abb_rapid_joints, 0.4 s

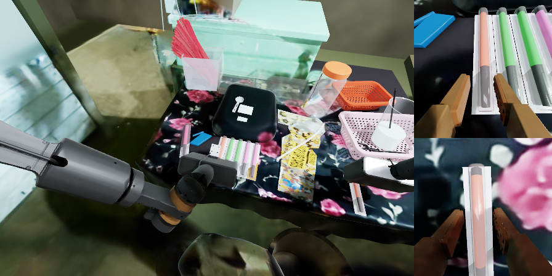R joints 63 98 69 106 124 19 -105, 612 -450 20, 33 -9 -94, -28 -96 0, 28. L joints -55 107 47 -88 -49 47 -121, 683 -34 26, 67 -20 -71, -28 -96 0, 21. Base. Head 0 52. Camera 341 -4 544, 64 0 -77, 0 -100 0
T_ROB_R: MoveAbsJ [63.3,97.6,69.5,105.7,124.3,19.0,-104.5], vmax, fine, tool0;
T_ROB_R: g_MoveTo 27.6;
T_ROB_L: MoveAbsJ [-55.0,107.2,47.3,-87.5,-48.8,46.6,-120.9], vmax, fine, tool0;
T_ROB_L: g_MoveTo 21.0;
Set_base [0.0,0.0,0.0];
Set_head [0.0,51.6];

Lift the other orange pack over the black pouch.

T_ROB_R: g_MoveTo 27.9;
T_ROB_L: MoveAbsJ [-54.0,107.4,47.9,-86.9,-48.1,46.4,-121.3], vmax, fine, tool0;
T_ROB_L: g_MoveTo 18.3;
Set_head [0.0,51.5];
